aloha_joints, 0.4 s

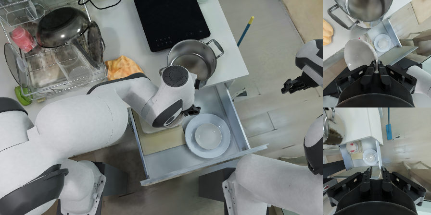R joints -22 -7 -5 -149 15 132 -93, 366 -477 154, -5 25 -97, 17 -95 -25, 30. L joints -13 -5 -43 -147 -18 149 -72, 253 -66 162, -2 -15 -99, -26 -95 15, 6. Camera -25 7 1126, 29 1 -96, 4 -100 0
[-0.235, -0.093, -0.753, -2.572, -0.316, 2.596, -1.254, 0.07, -0.382, -0.120, -0.090, -2.593, 0.261, 2.296, -1.627, 0.36]

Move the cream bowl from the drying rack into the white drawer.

[-0.528, 0.397, -0.481, -2.463, 0.311, 2.845, -1.935, 0.00, -0.382, -0.120, -0.090, -2.593, 0.261, 2.296, -1.627, 0.36]
